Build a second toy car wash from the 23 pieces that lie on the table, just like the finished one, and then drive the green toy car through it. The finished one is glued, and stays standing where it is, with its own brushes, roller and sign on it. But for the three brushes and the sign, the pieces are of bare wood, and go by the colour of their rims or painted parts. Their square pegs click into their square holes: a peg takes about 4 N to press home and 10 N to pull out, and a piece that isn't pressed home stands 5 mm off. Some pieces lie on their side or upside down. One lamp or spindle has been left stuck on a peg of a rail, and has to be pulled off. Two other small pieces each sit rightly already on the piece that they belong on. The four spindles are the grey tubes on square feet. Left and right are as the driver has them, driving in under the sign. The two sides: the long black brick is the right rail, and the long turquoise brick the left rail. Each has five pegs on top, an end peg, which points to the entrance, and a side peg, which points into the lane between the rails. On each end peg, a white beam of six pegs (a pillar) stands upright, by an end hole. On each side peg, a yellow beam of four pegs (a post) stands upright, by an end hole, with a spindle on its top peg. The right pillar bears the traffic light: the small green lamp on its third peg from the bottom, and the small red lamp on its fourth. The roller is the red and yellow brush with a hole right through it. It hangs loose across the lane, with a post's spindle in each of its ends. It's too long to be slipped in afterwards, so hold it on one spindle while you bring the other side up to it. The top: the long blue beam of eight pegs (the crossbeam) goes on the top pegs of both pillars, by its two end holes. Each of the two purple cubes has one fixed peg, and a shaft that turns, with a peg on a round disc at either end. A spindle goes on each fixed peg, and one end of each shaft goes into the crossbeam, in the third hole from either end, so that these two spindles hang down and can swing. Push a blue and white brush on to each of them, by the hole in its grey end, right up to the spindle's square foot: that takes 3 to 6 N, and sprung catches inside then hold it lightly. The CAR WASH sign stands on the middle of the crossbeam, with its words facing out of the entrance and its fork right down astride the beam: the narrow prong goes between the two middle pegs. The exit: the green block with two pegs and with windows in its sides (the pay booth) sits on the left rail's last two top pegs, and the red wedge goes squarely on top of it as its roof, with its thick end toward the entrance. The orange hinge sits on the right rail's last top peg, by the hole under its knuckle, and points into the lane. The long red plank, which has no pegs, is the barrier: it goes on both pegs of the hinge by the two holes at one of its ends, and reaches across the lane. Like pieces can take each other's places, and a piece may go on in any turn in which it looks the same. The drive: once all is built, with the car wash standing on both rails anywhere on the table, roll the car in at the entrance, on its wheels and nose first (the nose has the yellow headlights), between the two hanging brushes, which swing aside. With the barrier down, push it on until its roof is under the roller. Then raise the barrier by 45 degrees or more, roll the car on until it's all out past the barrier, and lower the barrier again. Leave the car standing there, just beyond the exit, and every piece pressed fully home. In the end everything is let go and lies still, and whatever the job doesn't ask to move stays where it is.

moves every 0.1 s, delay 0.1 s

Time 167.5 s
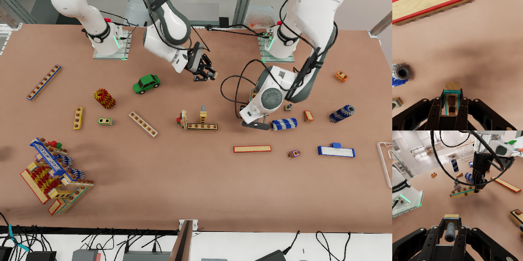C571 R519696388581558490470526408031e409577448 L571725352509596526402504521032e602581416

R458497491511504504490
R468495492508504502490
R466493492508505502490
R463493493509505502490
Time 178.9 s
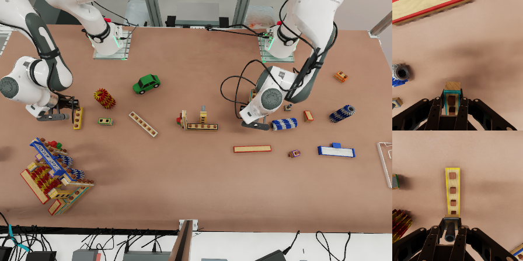C571 R339725359497597526400499493031e367575420 L571725352509596526402504521032e602581415

R497506496
R497504497
R498501499
R498500500
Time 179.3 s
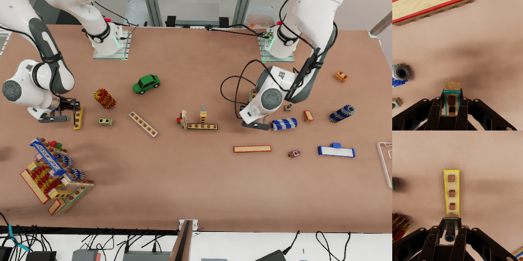C571 R339727358496596527400498492031e368576418 L571725352509596526402504521032e602581415

R499499501
R500499502
R501499502
R502499502
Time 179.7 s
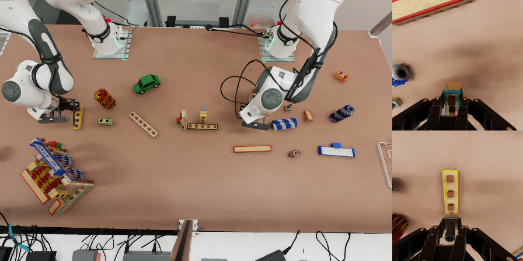C571 R338727358497596526400499492031e368576418 L571725352509596526402504521032e602581415

R502500502
R502500502
R501500503
R501500503
R501501503
R501501503
R501501504
R501501503
R501501503
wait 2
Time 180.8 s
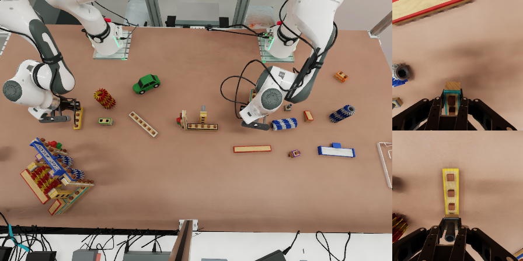C571 R338728359497596527400499492031e368576418 L571725352509596526402504521032e602581415

hold
R500499500
R500500500
hold
R500500501
hold
R500501501
hold
R500501501
R500502500
R500503500
R500504500
R500505499
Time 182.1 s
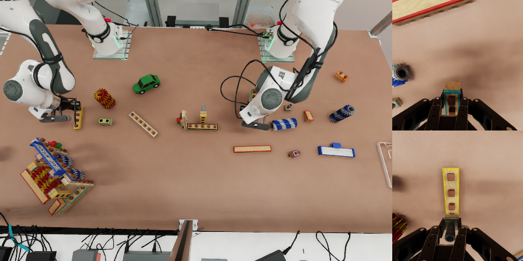C571 R338728359497596526400499492031e368576418 L571725352509596526402504521032e602581415

R500505499
R499504499
R499504499
R499504499
R499504499
R499503499
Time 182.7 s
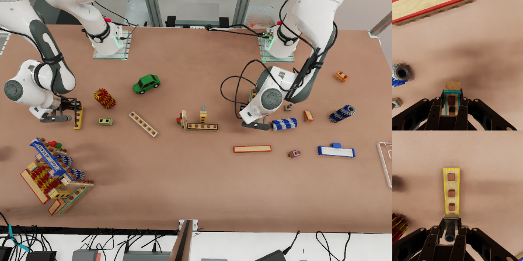C571 R339729360497597526400499492031e368576417 L571725352509596526402504521032e602581415

R499502499
R499501499
R499501499
R499501499
R499501499
R499501499
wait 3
R499503500
R499505501
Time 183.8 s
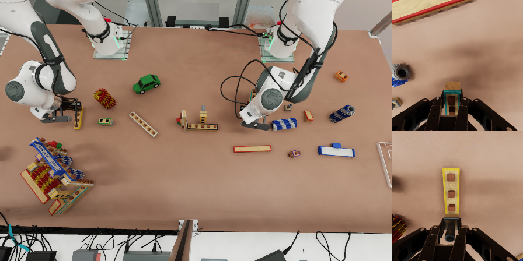C571 R339729359497596526400499492031e368577416 L571725352509596526402504521032e602581415

R499507502501500501490
R499509503
R500511504
R500512505
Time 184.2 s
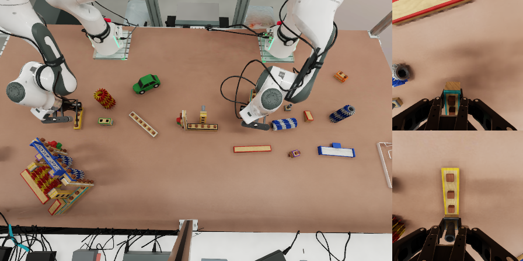C571 R338730360497596527400499492031e368577416 L571725352509596526402504521032e602581415

R500512505
R500512505
R500512505
R500512505
R500512505
R500512505
R500512505
R500512505
R500509504
R500506502
R501503501
R501500500500500500490
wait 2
R501500500500500500526
R501500500500500500526
R501500500500500500526
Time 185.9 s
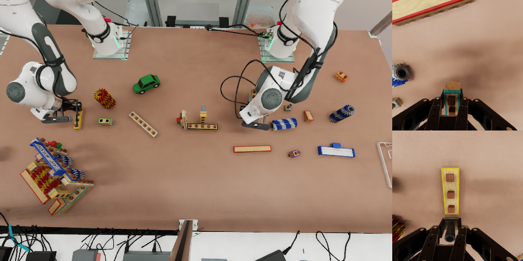C571 R338730360497596527400499492038e368578416 L571725352509596526402504521032e602581415

R501500500500500500520
R501498499499500500506
R502497499
R502497499
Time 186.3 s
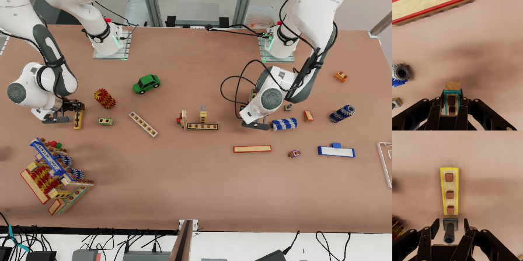C571 R338731360496596527400499492057e368578415 L571725352509596526402504521032e602581415

R502497500
R503497500
R502497501
R502497501
R502497501
R502497501
R502497501
R502498502
R501499503
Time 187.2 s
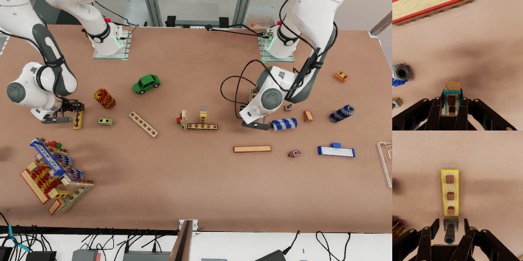C571 R338730359497596526400499492057e368578415 L571725352509596526402504521032e602581415

R501499504
R501500504
R500500503
hold
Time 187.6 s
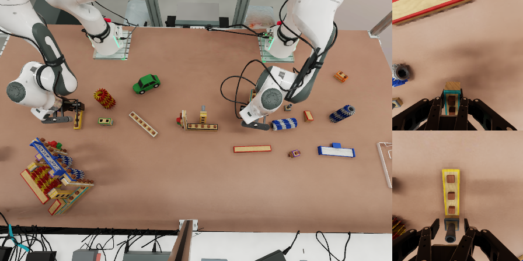C571 R339730359497596526400499492057e368577416 L571725352509596526402504521032e602581415

hold
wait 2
R500484496
R500468491
R511452486499496499500
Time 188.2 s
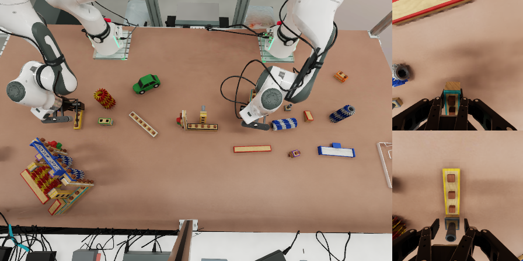C571 R339728359497597526400499492057e368576418 L571725352509596526402504521032e602581415

R521441481498493498500
R531447481498491499500
R536458483498490499500
R537469486498490501500
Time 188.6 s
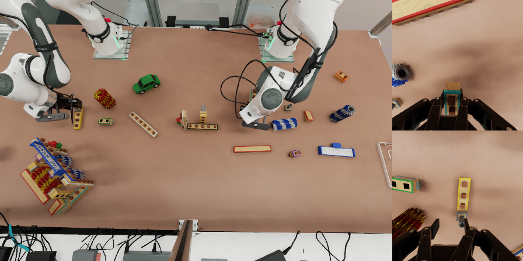C571 R348713354500598522401504485057e367571427 L571725352509596526402504521032e602581415

R524483491500493502500
R525491491500493502500
R527495489500493502500
R534496486499491502500
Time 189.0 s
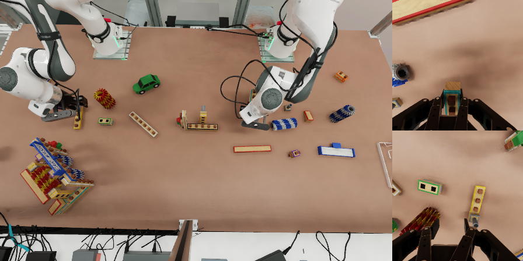C571 R359709352501598520403505477057e368569431 L571725352509596526402504521032e602581415

R526496486499493502500
R530497484498493502500
R532498482498493501500
R538499480497492501500
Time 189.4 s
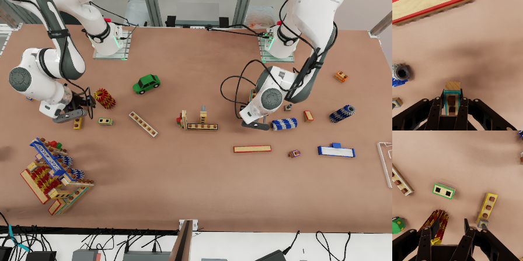C571 R369708350500598519405506468057e370569431 L571725352509596526402504521032e602581415

R529500482497495501500
R532501481497495501500
R534503479498494500500
R541504477497493500500
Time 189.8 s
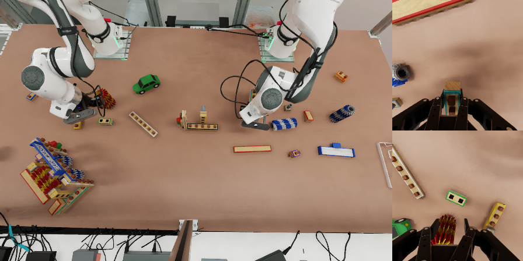C571 R379707347499599516408505461057e372569432 L571725352509596526402504521032e602581415

R532505479498494500500
R534507478498494501500
R536509477498493501500
R542510474498492500500
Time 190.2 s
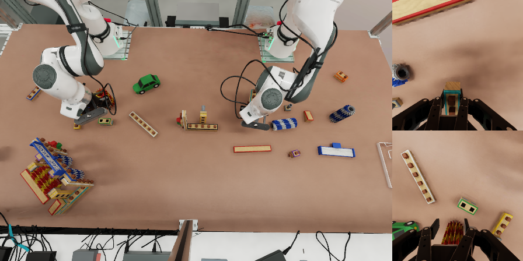C571 R390705345500599513411506455057e375569431 L571725352509596526402504521032e602581415

R533510477498494500500
R535511476498493500500
R536511476498492501500
R543510474498491500500
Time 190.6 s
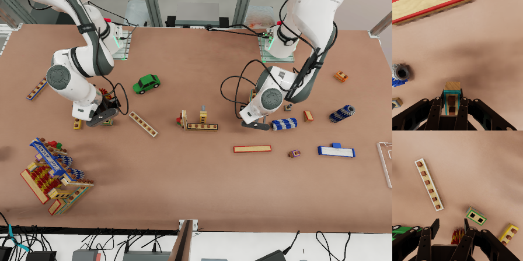C571 R401706341500599511414505449057e378571430 L571725352509596526402504521032e602581415

R535510477498493500500
R537511477498492500500
R538512476498492500500
R544511475498491500500
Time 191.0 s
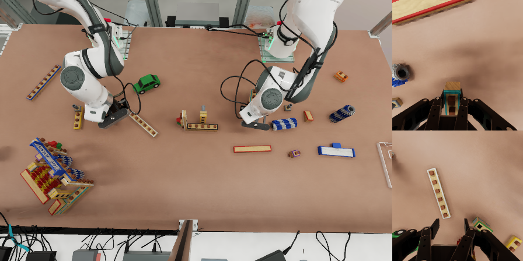C571 R412705338500600508418505443057e382573428 L571725352509596526402504521032e602581415

R536511478498493500500
R538515477498492500500
R539519477498491500500
R544522475498490500500e521524472
